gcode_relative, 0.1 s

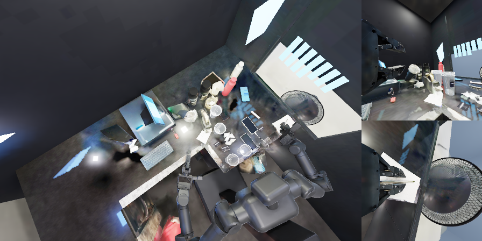R 316 -642 24, 42 -66 -62, -84 -54 0, 23. L 408 266 215, 85 -50 15, 16 -1 -99, 50. Camera 349 353 1325, 26 -10 -96, -37 -93 0

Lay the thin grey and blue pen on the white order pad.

T1 G91 G1 X-5.2 Y8.6 Z14.7 A0.2 B0.2 C0.0 S36.0
T2 G91 G1 X0.0 Y0.0 Z0.0 A0.0 B0.0 C0.0 S50.4
